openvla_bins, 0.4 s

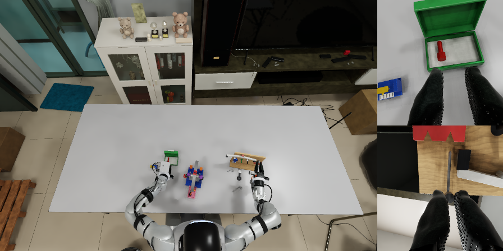R 389 213 1056, 21 -79 58, -98 -18 11, 9. L -124 243 1134, 12 -38 92, 98 18 -5, 20. Camera 1169, 0 -49 -87

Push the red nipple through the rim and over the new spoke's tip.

128 128 128 128 128 128 0 126 129 141 122 125 116 66
